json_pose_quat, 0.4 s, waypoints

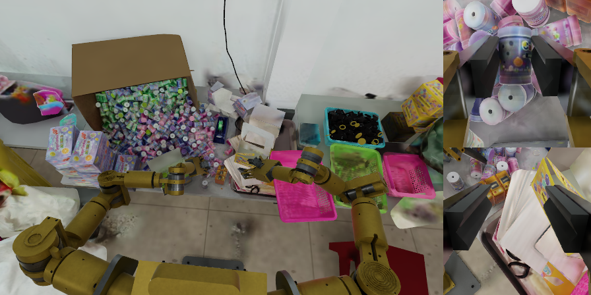R 473 -118 252, 45 41 -80, 75 -66 8, 47. L 548 72 64, 48 -22 -85, -84 -38 -38, 26. Camera -6 -38 1243, 49 3 -87, 9 -100 2
{"right": {"position": [0.473, -0.118, 0.252], "rotation": [0.096, -0.859, -0.400, -0.305], "gripper": 0.047}, "left": {"position": [0.548, 0.072, 0.064], "rotation": [0.051, -0.784, 0.556, -0.271], "gripper": 0.026}}

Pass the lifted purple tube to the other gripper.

{"right": {"position": [0.463, -0.020, 0.295], "rotation": [-0.038, -0.784, -0.424, -0.453]}, "left": {"position": [0.555, 0.066, 0.144], "rotation": [-0.042, -0.890, 0.400, -0.215], "gripper": 0.000}}
